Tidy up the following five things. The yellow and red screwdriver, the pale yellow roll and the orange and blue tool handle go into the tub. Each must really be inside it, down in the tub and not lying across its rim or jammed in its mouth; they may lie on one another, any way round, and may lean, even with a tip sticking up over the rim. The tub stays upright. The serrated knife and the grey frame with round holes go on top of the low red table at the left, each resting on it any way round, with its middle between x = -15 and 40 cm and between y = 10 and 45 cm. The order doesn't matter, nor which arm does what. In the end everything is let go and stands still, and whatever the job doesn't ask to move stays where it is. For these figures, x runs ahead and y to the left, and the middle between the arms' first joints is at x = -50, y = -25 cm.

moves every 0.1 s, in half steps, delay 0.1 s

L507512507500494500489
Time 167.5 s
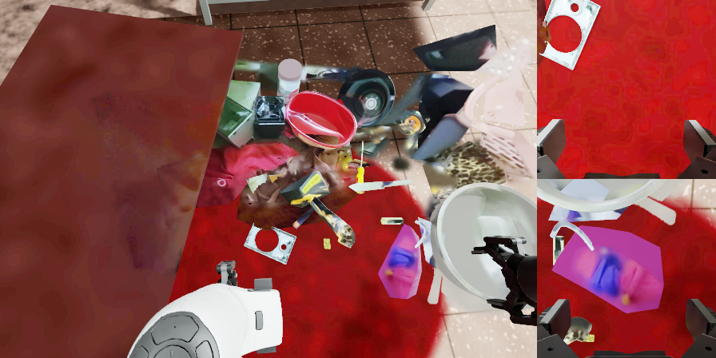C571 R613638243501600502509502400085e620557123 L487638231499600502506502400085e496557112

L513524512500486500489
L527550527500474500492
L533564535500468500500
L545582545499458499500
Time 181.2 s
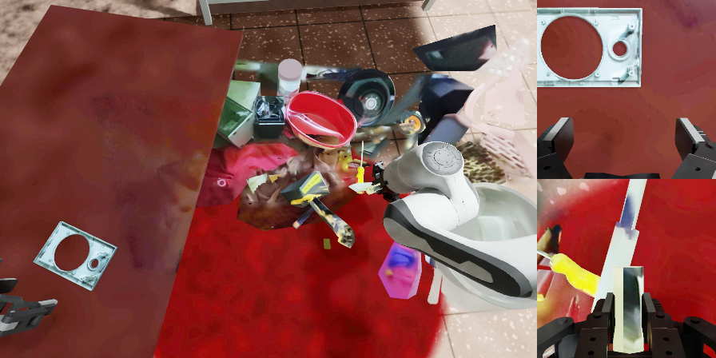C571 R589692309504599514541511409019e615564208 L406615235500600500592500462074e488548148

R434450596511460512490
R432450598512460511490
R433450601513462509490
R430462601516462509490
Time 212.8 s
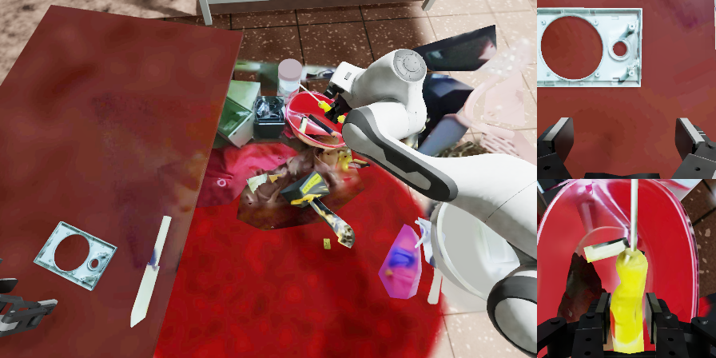C571 R554676365479593531551484584026e610602236 L406615235500600500592500462074e488548148

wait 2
R502524504
R503548505
R505584510503498500490
R505600512
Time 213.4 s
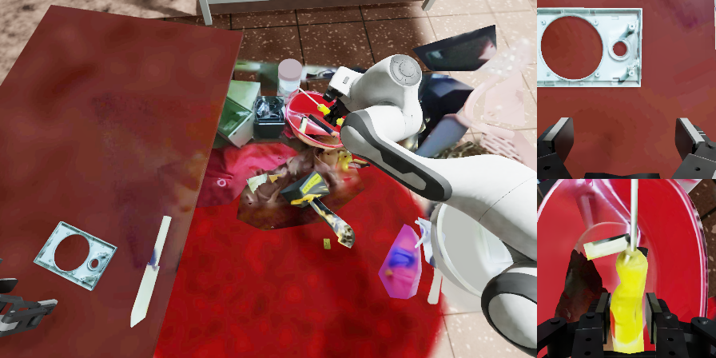C571 R554683366478593530551484585026e610606237 L406615235500600500592500462074e488548148

R502588510
R502568507
R500536506
R501526501
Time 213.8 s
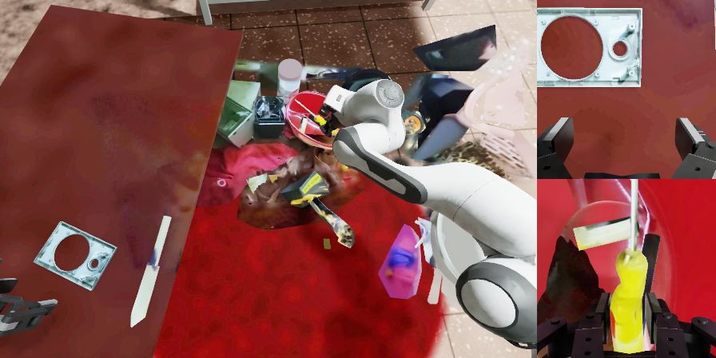C571 R555700367478592531550483585026e609616239 L406615235500600500592500462074e488548148

R500514503501500499514
R500506503501500499512
R500498503501500499512
R501500501500500500507
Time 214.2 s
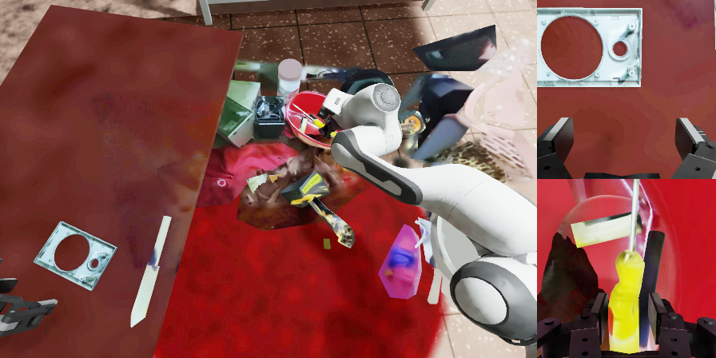C571 R555702367479592532550482585038e608618240 L406615235500600500592500462074e488548148

hold
hold
hold
hold
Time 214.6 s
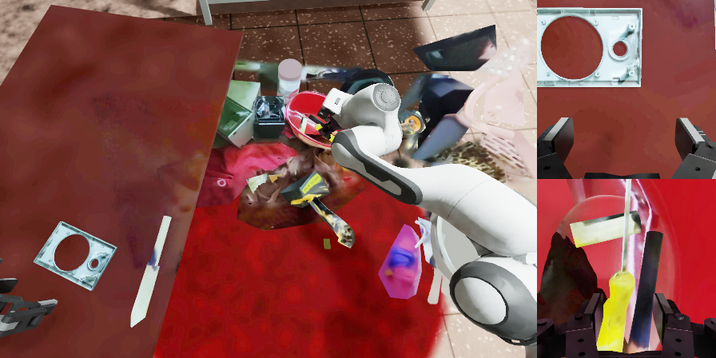C571 R555703367479592532550482585038e608617240 L406615235500600500592500462074e488548148

hold
R504482493
R509464487
R512432471497500497500
R513418461494500498500
R510404450493500496500
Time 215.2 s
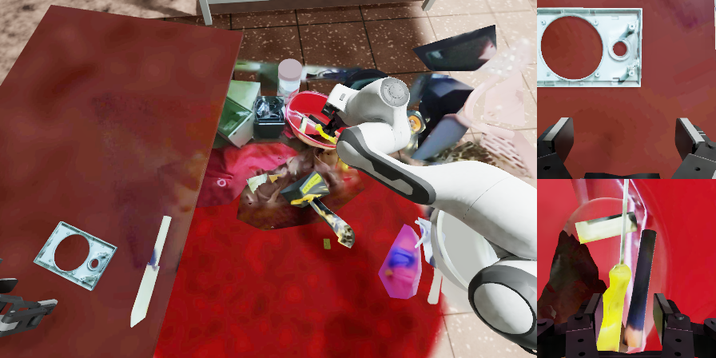C571 R557693364480593531550482585038e611608238 L406615235500600500592500462074e488548148

R512398447493500496500
R514396445491500495500
R512398447491500495500
R510416455493500496500
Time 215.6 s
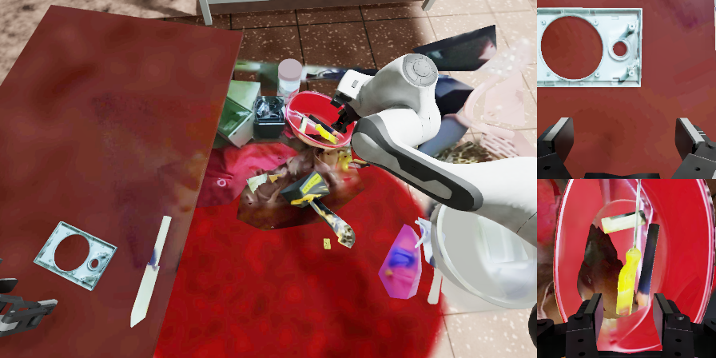C571 R559671355483595526549485586038e614590231 L406615235500600500592500462074e488548148

R509432463494500498500
R506462476
R503476484
R501494493
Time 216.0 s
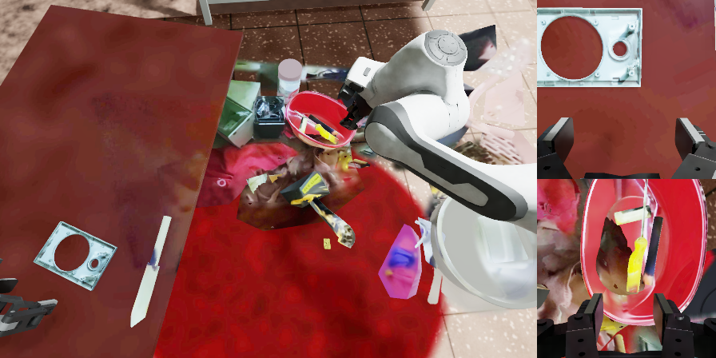C571 R561659349485596523549487586038e615581225 L406615235500600500592500462074e488548148

R501500496
hold
hold
hold
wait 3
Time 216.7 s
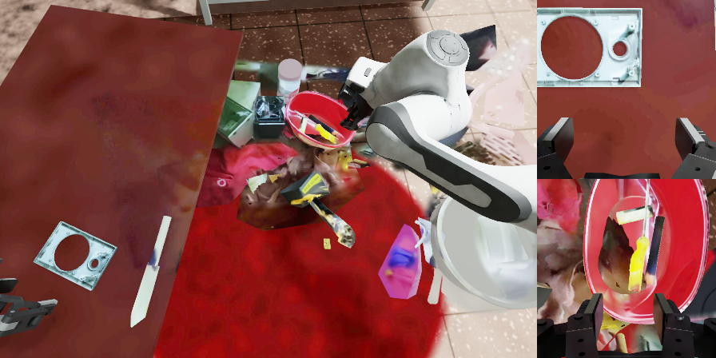C571 R561658348484596523549487586038e616580224 L406615235500600500592500462074e488548148

hold
hold
hold
hold
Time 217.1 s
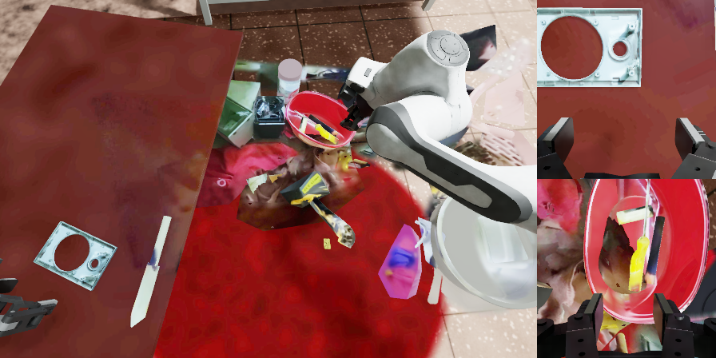C571 R561658348484596523549487586038e616580224 L406615235500600500592500462074e488548148

hold
hold
hold
hold
